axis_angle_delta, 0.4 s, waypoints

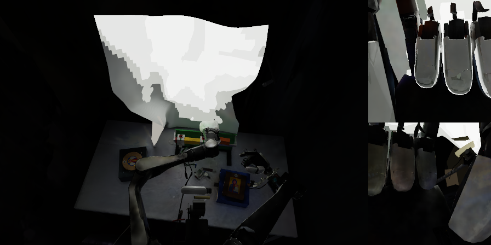R 366 -273 247, 0 59 81, -97 -20 15, 56, tips 43 111 71, 46 29 79, 26 76 7, 41 75 -8, 54 72 -21. L 498 -140 253, 13 -73 -67, 98 19 -1, 20, tips 48 -92 65, 45 -45 69, 25 -71 7, 30 -78 -18, 50 -69 -22. Camera -93 22 1288, 56 0 -83, -2 -100 -2

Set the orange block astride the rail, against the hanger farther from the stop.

right position: 0.0 0.0 0.0; gripper: 6.1; thumb: 0.0 0.0 0.0
left position: 1.0 0.1 -1.1; rotation: 0.08 -0.30 0.95 5.4; gripper: 0.0; thumb: -0.1 0.0 0.1; index: 0.0 0.0 0.0
